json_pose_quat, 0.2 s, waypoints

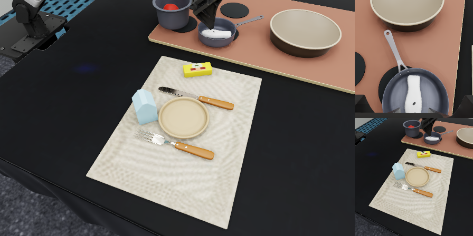R 558 184 67, 63 18 -76, 27 -96 0, 45. Camera 731 -447 468, -25 52 -82, 92 40 -2
{"arm": {"position": [0.558, 0.184, 0.067], "rotation": [0.048, -0.929, -0.128, -0.344], "gripper": 0.045}}

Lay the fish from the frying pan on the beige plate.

{"arm": {"position": [0.562, 0.188, 0.046], "rotation": [0.043, -0.933, -0.122, -0.337]}}
